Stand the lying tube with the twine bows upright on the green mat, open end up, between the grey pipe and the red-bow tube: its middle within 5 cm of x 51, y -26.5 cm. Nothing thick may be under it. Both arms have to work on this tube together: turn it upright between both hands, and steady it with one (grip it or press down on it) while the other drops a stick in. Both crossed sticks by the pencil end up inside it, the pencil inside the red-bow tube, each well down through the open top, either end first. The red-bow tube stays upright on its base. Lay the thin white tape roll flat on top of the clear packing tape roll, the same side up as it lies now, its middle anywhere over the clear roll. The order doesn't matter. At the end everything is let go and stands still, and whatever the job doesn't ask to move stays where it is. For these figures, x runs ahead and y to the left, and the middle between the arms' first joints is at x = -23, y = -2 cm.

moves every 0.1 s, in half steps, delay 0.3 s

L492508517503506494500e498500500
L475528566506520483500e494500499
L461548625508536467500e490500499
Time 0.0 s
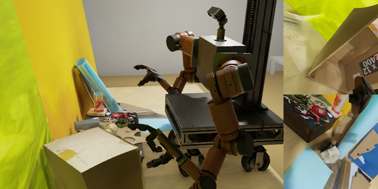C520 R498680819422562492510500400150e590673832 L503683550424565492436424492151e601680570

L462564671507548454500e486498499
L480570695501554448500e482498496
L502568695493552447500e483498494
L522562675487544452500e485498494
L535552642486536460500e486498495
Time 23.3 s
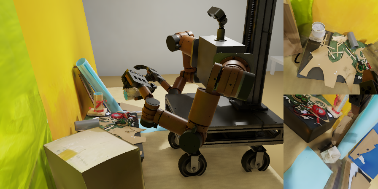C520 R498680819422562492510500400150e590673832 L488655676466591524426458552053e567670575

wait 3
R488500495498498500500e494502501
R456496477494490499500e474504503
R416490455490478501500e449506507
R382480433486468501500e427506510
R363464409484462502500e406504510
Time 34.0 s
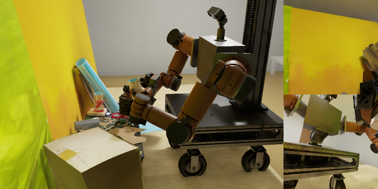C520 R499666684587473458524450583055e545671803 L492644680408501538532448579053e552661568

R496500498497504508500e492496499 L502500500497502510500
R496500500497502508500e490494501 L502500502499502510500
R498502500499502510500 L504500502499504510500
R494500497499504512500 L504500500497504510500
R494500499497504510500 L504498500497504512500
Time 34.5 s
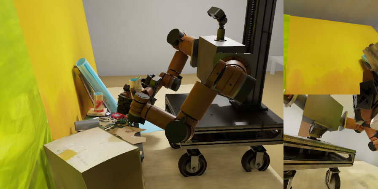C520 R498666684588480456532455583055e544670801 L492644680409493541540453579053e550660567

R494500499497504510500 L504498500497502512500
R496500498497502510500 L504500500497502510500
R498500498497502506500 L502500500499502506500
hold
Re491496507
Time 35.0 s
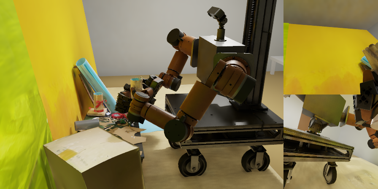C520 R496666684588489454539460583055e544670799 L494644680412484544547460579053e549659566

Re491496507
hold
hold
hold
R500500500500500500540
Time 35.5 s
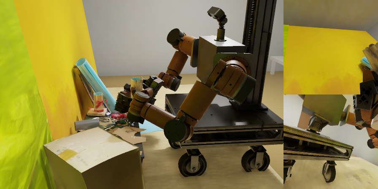C520 R496666684588490453540461583055e543669799 L494644680412483545548461579053e549659566

R500500500500500500540
R500500500500500500515
hold
hold
hold
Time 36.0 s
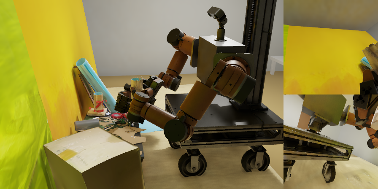C520 R496666684588489453540462583095e543669799 L494644680412483545548461579053e549659566

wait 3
R489502507
R479502512
R475502511
R479502510
R483502510
R483502510
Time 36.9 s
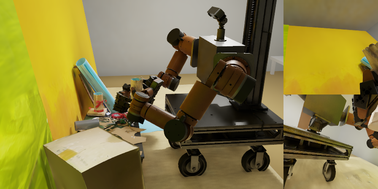C520 R493666685588489453540462583096e541668799 L494644680412483545548461579053e549659566

R481502508
R483502506
R487502507
R487502507
R487502507e484488502
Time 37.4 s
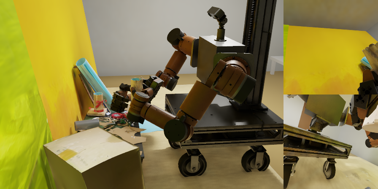C520 R488667688588489453540462583096e537666798 L494644680412483545548461579053e549659566

R489502505e484490502
R496502502
R496500502
R494502503
R491502505
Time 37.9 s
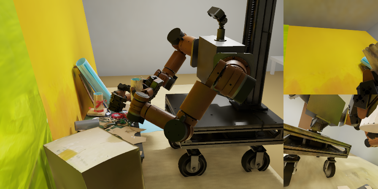C520 R485667689588489453540462583096e534664798 L494644680412483545548461579053e549659566

R494500503
R494500503
R494500503
R496500502
R496500502
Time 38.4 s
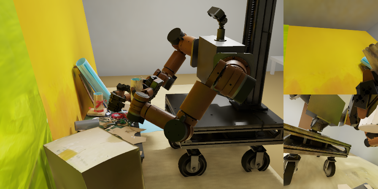C520 R484668690588489453540462583096e533663798 L494644680412483545548461579053e549659566

R496502502
R496502502
R496500502
R496500502
R496500504
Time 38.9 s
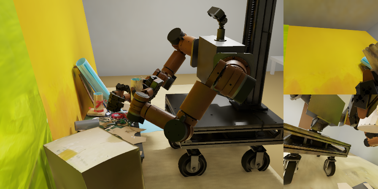C520 R483668691588490453540462583096e532662797 L494644680412483545548461579053e549659566

R496500504
R496500502
R496500502
R496500502
hold
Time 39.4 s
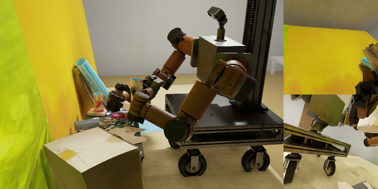C520 R482668692588490453540462583096e531662796 L494644680412483545548461579053e549659566

hold
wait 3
L496508498e502502496
L485532488506494497500e516512486
L473568471511486493500e533524469
L463606452511480491500e547532459
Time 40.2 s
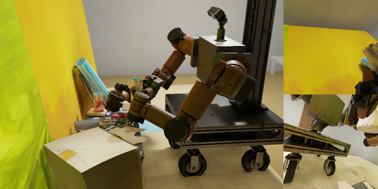C520 R481668692588490453540462583096e531661795 L494644680412483545548461579053e550660565

L455636431507474491500e555532451
L455662411501468490500e560530448
L464674398495464491500e562526448
L479666395489468493500e557520454
L493638409486476495500e544512464
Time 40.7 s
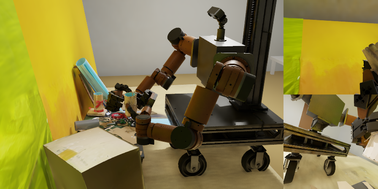C520 R481668692588490453540462583096e531661795 L483669667405484526531452582053e560666557

L500586442490484497500e528506479
L502534478496494498500e511502493
L502506496
hold
hold
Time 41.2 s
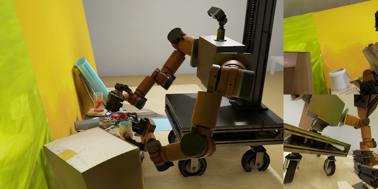C520 R481668692588490453540462583096e531661795 L479701646401488505510458590053e571670548

hold
L500502500
L500504500
L500504500
L500504500
hold
L500502502
L500504502
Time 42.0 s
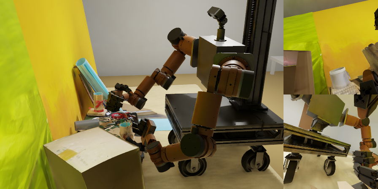C520 R481668692588490453540462583096e531661795 L480702646401488505510458590053e571670548

L500506500
L500506500
hold
L500502500
L500504500
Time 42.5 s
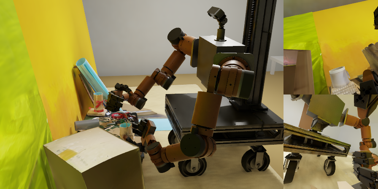C520 R481668692588490453540462583096e531661795 L480703646401488505510458590053e571670548

L500504500
L500504500
hold
hold
hold
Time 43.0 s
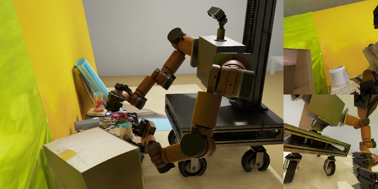C520 R481668692588490453540462583096e531661795 L480704646401488505510458590053e571670549

hold
hold
L500500500500500500540
L500500500500500500540
L500500500500500500533
L500500500500500500520
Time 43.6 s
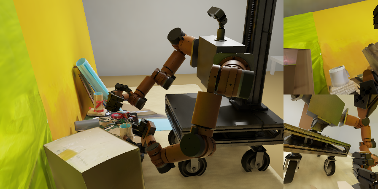C520 R481668692588490453540462583096e531661795 L480704646401488505510458590066e571670549

L500500500500500500506
hold
hold
hold
hold
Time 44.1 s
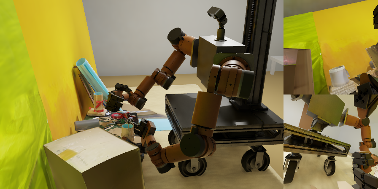C520 R481668692588490453540462583096e531661795 L479704646401488505510458590111e572671549

hold
L512498499500500500505
L524498499500500500505
L528500499
L524500499
L524496497500500500511
L525492495500500500511
L525490495
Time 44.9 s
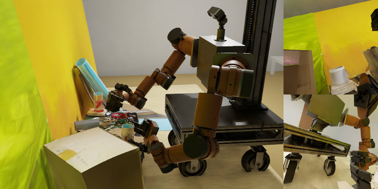C520 R481668692588490453540462583096e531661795 L484704646401488505509458590115e575671546

L525490495
L527490495
L527490495
L515494495
L520468486500500500513
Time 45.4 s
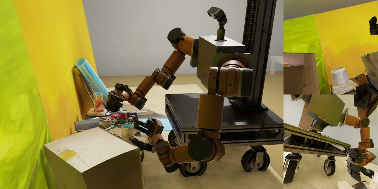C520 R481668692588490453540462583096e531661795 L491701645401488505509458590125e580671541

L533438475500500500513
L535428470500500502517
L529426469500500502513
L516460482
L505492494
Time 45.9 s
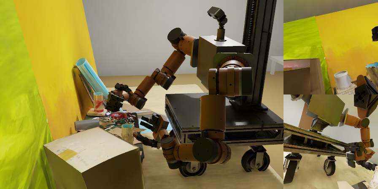C520 R481668692588490453540462583096e531661795 L497691641401489505509458590142e584669533

hold
hold
R496500500504498500500e494496501
R484498500512496501500e480490514
R468498501522496504500e467482529
R455502505530496505500e458472540
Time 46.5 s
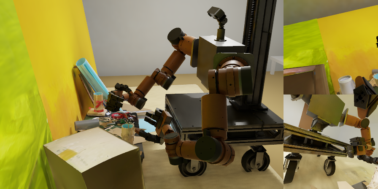C520 R481668692588490453540461583096e530661796 L500684638401488505509458590151e585665525

R446508513538500504500e450464553
R438518520544506505500e449460565
R432526533546510505500e451452565
R429536547548516505500e455448568
R428540559544520505500e465450567
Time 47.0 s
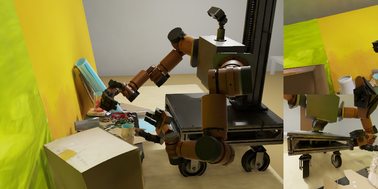C520 R471669692589502454539443573096e522655804 L500684638401488505509458590151e585665525

R431540563536522506500e472452559
R439536562529522507500e480458552
R456526552522518502500e488470541
R476514534512510501500e494484521
R490506515506504503500e499496508
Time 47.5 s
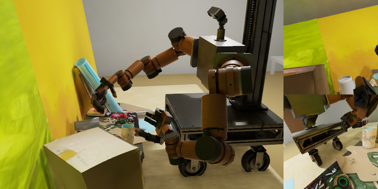C520 R451679707579527444551421535096e511642822 L500684638401488505509458590151e585665525

hold
hold
hold
hold
R492506497502502502500e501504492
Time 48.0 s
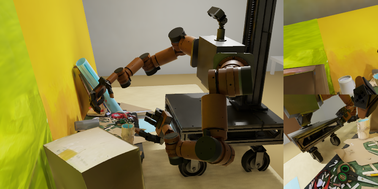C520 R446682713574532441554419524096e509638827 L500684638401488505509458590151e585665525

R467520489511508511500e501508474
R440534482520516522500e499512454
R421542482527522531500e502518438
R415542487533526534500e508520426
R420534494535530532500e510518421
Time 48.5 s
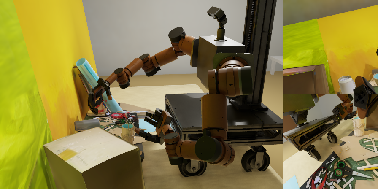C520 R440685711569541440560422516096e509639823 L500684638401488505509458590151e585665525

R432524501533530528500e514514423
R449514507530526523500e515510431
R467506511524520519500e514506447
R483502506515512510500e509504467
R494500501506504503500e503500486
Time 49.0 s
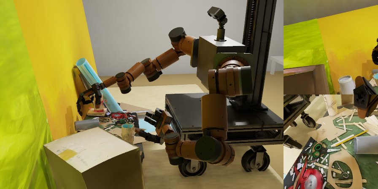C520 R419695712536576445579444475096e511643805 L500684638401488505509458590151e585665525

hold
hold
hold
hold
L498500502498500498500e494498499
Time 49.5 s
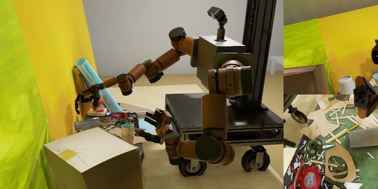C520 R415695713527583451581452465096e513644798 L500684638401488505509458590151e584665525

L494502503e490498501
L487502507498498496500e485500505
L479506508497496490500e479500510
L473506509497496490500e473500511
L467506511497496488500e468498515
L463504512495494485500e462498518
L456500514495492485500e460494520
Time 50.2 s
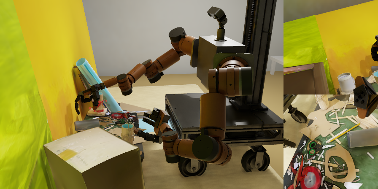C520 R415695713527583451581452465096e513644798 L498685639400493503506459591151e582665526

L452498513497490486500e456492522
L450496513498488484500e454490521
L450492513498488482500e451488523
L446484513498486484500e449484525
L444480512500484484500e447482527
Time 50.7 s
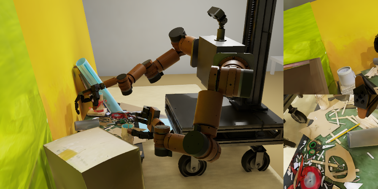C520 R415695713527583451581452465096e513644798 L486687642401509495492462592151e570664531

L444476512502484484500e447478527
L446470513502484484500e449476527
L448466513504482484500e451474527
L448460513505482486500e453470525
L454456513507484489500e455470523
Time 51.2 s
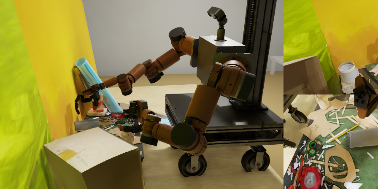C520 R415695713527583451581452465096e513644798 L472684645406527481472466590151e557659538

L459454512507484489500e460470522
L461454512509484489500e459468524
L462452514509484491500e463468522
L469454513509486491500e468468521
L470452513511488493500e472470517
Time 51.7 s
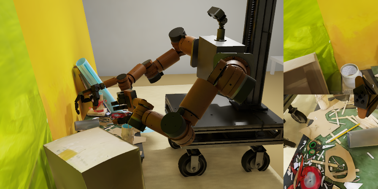C520 R415695713527583451581452465096e513644798 L459674648415541468453466581151e545652545

L475460511509490493500e476474516
L481464510507492495500e480476514
L485470507506492497500e485480510
L489478505506494497500e489486507
L494486503e493492505
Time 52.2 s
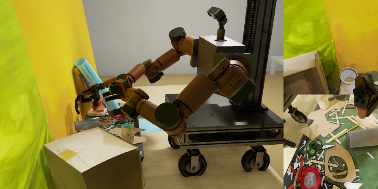C520 R415695713527583451581452465096e513644798 L452663651423551462441464572150e538644549

L498494502e498496502
hold
hold
hold
hold
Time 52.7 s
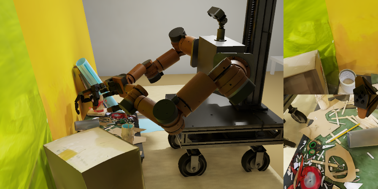C520 R415695713527583451581452465096e513644798 L450659652425554462438463569150e536642551

hold
hold
L494502501502496496500e499502506
L478512502511488487500e501510524
L460526502521480476500e507522547
L455550505530470461500e511530568
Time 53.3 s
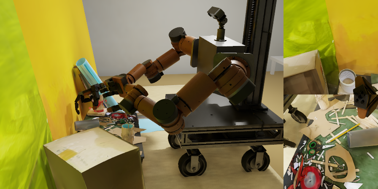C520 R415695713527583451581452465096e513644798 L450659652426555461437463568150e536642552

L461576512538464448500e517532584
L480602520542462440500e522530593
L508628535545462432500e530526596
L543640551544466426500e534520596
L575642568542470424500e536514594
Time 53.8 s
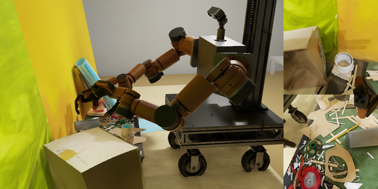C520 R415695713527583451581452465096e513644798 L440673653461585465411476540150e539648568

L596630578538474430500e536508582
L604606579533480437500e531502568
L590572566523486452500e523500549
L558542542513492471500e515498530
L521514514505498490500e505500511
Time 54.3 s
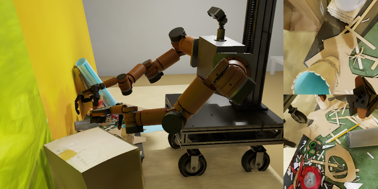C520 R415695713527583451581452465096e513644798 L457709670532595501406531512150e547652591

L504502502
hold
hold
hold
hold
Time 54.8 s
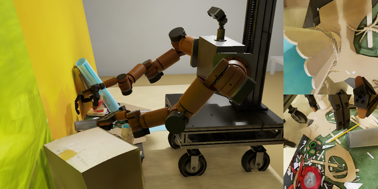C520 R415695713527583451581452465096e513644798 L467717677548587511412547511150e550652597

L500500500502500498500
L498502500505500494500
L496502500507500493500
L498500500509500493500
L498500500507500493500
L496500500507500495500
hold
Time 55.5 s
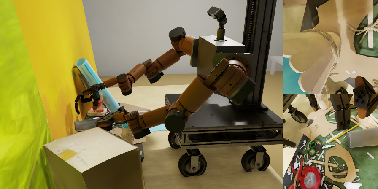C520 R415695713527583451581452465096e513644798 L466717677551585514414550513150e548650598

hold
hold
hold
hold
hold
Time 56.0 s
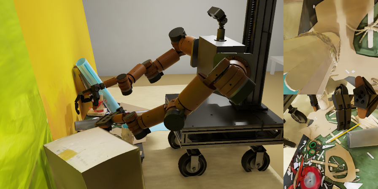C520 R415695713527583451581452465096e513644798 L466717677554583517416552514151e546647599

L500502500
hold
L500502500
L500504500
hold
L500504500
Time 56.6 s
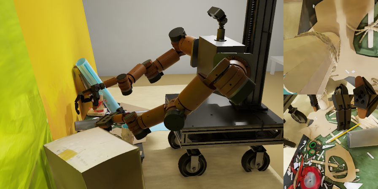C520 R415695713527583451581452465096e513644798 L466718677554583517416552514151e546647599

L500504500
L502502500
L500504500
L500506500
hold
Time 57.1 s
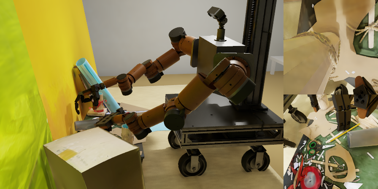C520 R415695713527583451581452465096e513644798 L466718677554583517416552514151e545646600

L500504500
hold
hold
hold
hold
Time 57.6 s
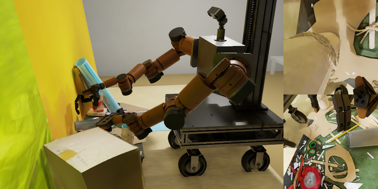C520 R415695713527583451581452465096e513644798 L466719677554583517416552514151e545645600

hold
hold
L498500498
L498502498
hold
hold
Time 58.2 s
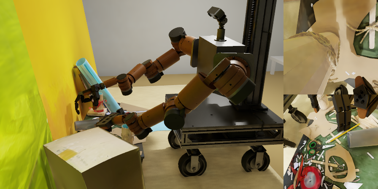C520 R415695713527583451581452465096e513644798 L466719677554583517416552515151e545645600

hold
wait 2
L500502500
L500502498
L502502498
L502504496
